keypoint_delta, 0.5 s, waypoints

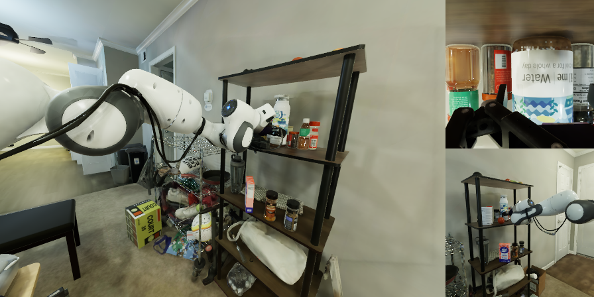R 261 67 727, 71 31 64, -67 0 74, 87. Camera 124, 1 20 98, 100 -5 0

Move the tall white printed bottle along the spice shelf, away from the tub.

R519506516504496495498498503
